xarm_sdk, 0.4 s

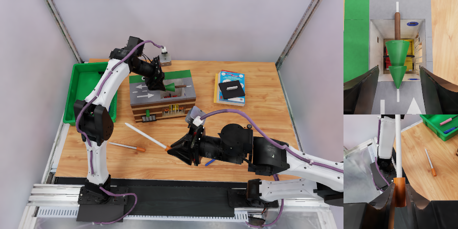R 70 23 367, 27 93 -23, 91 -33 -26, 16. L 430 68 220, 12 -80 -59, -99 -14 0, 56. Camera -164 19 960, 51 1 -86, 2 -100 0
right.set_servo_cartesian([70.3, 22.9, 367.5, -131.6, -69.3, 23.8])
right.set_gripper_position(153)
left.set_servo_cartesian([430.4, 67.9, 219.7, -179.7, -54.1, -82.1])
left.set_gripper_position(530)

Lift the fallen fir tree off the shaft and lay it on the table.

right.set_servo_cartesian([70.3, 21.7, 366.9, -132.2, -69.2, 24.3])
right.set_gripper_position(0)
left.set_servo_cartesian([437.8, 52.3, 185.0, -180.1, -54.3, -80.7])
left.set_gripper_position(526)
